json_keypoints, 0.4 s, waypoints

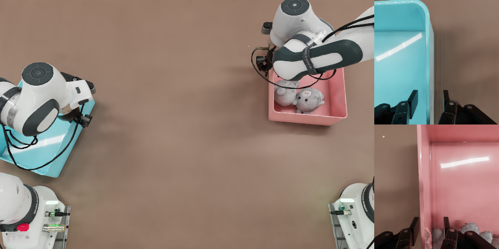R 465 -280 54, -1 -8 -100, -11 -99 8, 38. L 279 409 55, 2 7 -100, -34 -94 -7, 39. Camera -91 27 1040, 34 1 -94, -1 -100 -1
{"right": {"points": [465.7, -269.7, 173.9, 468.0, -250.9, 51.9, 461.5, -308.4, 56.8]}, "left": {"points": [277.0, 400.4, 174.5, 269.4, 381.0, 52.7, 289.6, 436.2, 56.9]}}

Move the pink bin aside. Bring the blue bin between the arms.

{"right": {"points": [466.7, -269.3, 173.0, 468.9, -250.2, 51.0, 462.3, -308.0, 55.8]}, "left": {"points": [274.5, 402.0, 176.2, 267.6, 383.2, 54.2, 287.8, 438.5, 58.8]}}
